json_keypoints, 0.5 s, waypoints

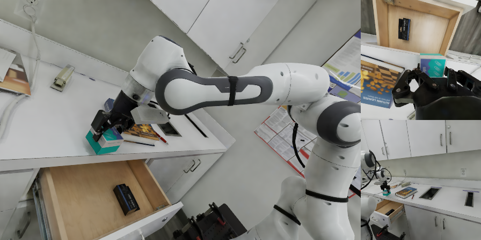R 529 424 64, 2 1 -100, -15 99 1, 70. Camera 167 750 404, 48 -83 -30, -59 -56 58
{"arm": {"points": [526.6, 422.4, 184.3, 535.6, 379.3, 63.9, 522.0, 468.1, 64.6]}}

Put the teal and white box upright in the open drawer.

{"arm": {"points": [522.8, 417.9, 206.9, 526.4, 393.3, 86.9, 518.8, 442.5, 86.9]}}
